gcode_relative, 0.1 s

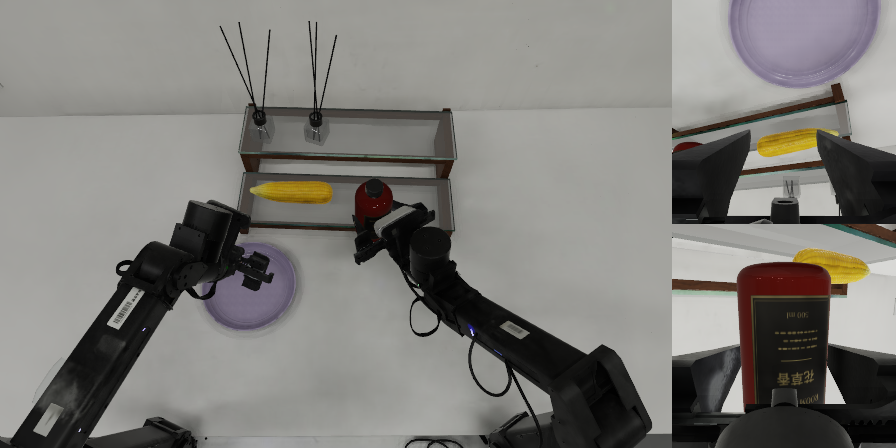R 411 -65 167, 84 50 -23, -51 86 0, 69. L 310 170 178, 44 -20 -87, 41 91 0, 57. Camera -10 -7 906, 47 1 -88, -1 -100 -2

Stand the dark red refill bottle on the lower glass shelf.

T1 G91 G1 X20.3 Y-9.9 Z2.0 A0.0 B0.0 C-2.0 S28.3
T2 G91 G1 X0.0 Y1.6 Z0.0 A0.0 B0.2 C0.4 S57.2
